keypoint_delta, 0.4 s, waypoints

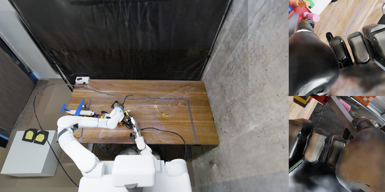R -172 1224 575, -95 -12 30, -29 -6 -95, 11, tips -24 -151 235, -24 -171 237, -7 -144 142, 13 -146 138, 32 -150 128. L -218 1193 614, -44 90 -4, -2 3 100, 33, tips -34 147 232, -34 189 233, -12 152 144, 5 158 133, 24 162 123. Camera 1373, 2 83 55, 100 -2 0

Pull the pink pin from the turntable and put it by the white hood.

R497500503496500490503501511t500501500i500501500m500500500r500500500l500500500 L465453533526516473534503465t500500500i500500500m500500500
